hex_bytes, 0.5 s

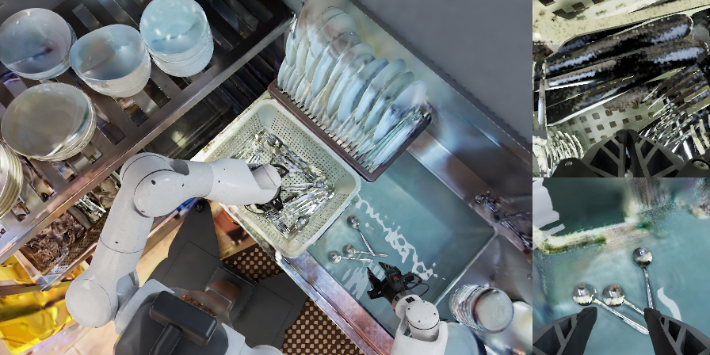R 357 1186 -45, -24 81 54, 91 0 40, 41. L 29 1181 207, 15 99 8, -52 1 86, 0. Camera 1367, 0 98 21, 100 0 0

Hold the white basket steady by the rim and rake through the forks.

8008008008008008008377D583E6C77FD7F6802FFF
